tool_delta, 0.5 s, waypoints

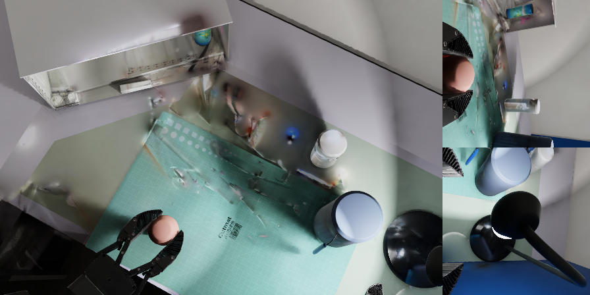R 279 749 -39, 22 84 50, 93 -3 -37, 105. L -94 860 78, 66 28 70, 72 5 -69, 43. Camera 941, 0 97 25, 100 0 0

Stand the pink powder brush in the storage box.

L525454524511500497457
